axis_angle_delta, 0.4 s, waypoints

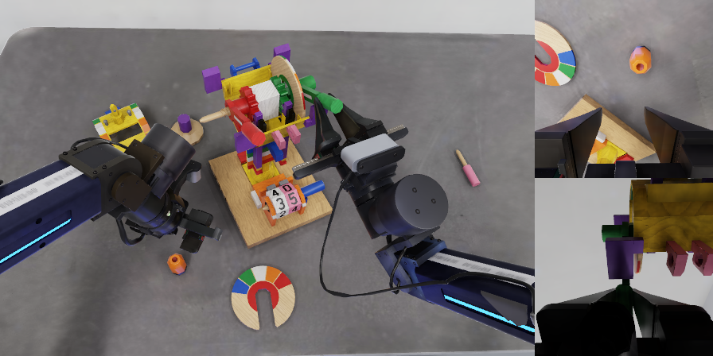R 375 -89 281, 88 42 24, -43 90 1, 18. L 258 117 96, 12 -20 -97, 38 91 -14, 45. Camera 8 -2 700, 51 -2 -86, 0 -100 2

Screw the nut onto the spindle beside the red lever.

right position: 0.0 0.0 0.0; rotation: -0.52 -0.83 -0.20 0.1; gripper: 0.0
left position: -2.5 2.4 -3.0; rotation: 0.78 0.52 0.35 14.3; gripper: 4.6
